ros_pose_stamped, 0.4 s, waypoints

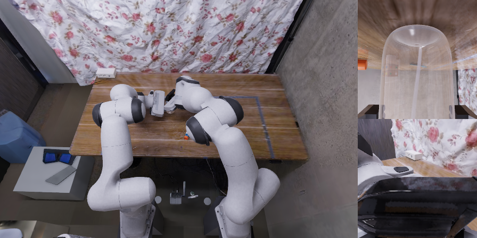R 650 95 127, 51 69 -52, 80 -60 -1, 52. L 642 105 76, 1 -99 -16, 100 1 0, 62. Camera -181 22 1128, 56 1 -83, 1 -100 -1
right_pose: {position: {x: 0.6497, y: 0.0954, z: 0.1271}, orientation: {x: -0.778, y: -0.390, z: -0.438, w: 0.224}}
right_gripper: {position: 0.0516}
left_pose: {position: {x: 0.6421, y: 0.1054, z: 0.0758}, orientation: {x: 0.536, y: 0.542, z: -0.455, w: 0.460}}
left_gripper: {position: 0.0622}

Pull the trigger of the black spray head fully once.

right_pose: {position: {x: 0.6489, y: 0.0935, z: 0.1274}, orientation: {x: -0.782, y: -0.383, z: -0.442, w: 0.218}}
right_gripper: {position: 0.0465}
left_pose: {position: {x: 0.6405, y: 0.1058, z: 0.0750}, orientation: {x: 0.536, y: 0.542, z: -0.455, w: 0.460}}
left_gripper: {position: 0.0556}
